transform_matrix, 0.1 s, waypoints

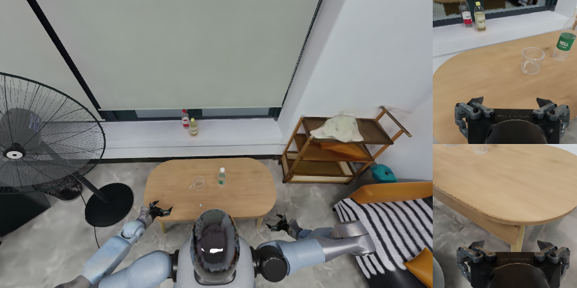R 301 -409 -4, 59 40 -70, 57 -82 1, 103. L 377 303 160, 70 -32 -64, -42 -91 0, 103. Camera -84 5 1325, 63 -3 -77, -4 -100 1
right matrix: 0.577 0.567 0.588 0.301 0.404 -0.824 0.397 -0.409 0.710 0.008 -0.705 -0.004; gripper: 0.103
left matrix: 0.585 -0.417 0.696 0.377 -0.268 -0.909 -0.319 0.303 0.766 0.001 -0.643 0.160; gripper: 0.103

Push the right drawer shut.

right matrix: 0.582 0.565 0.585 0.298 0.403 -0.825 0.396 -0.409 0.706 0.005 -0.708 -0.006
left matrix: 0.582 -0.421 0.695 0.377 -0.272 -0.907 -0.322 0.304 0.766 -0.002 -0.643 0.159
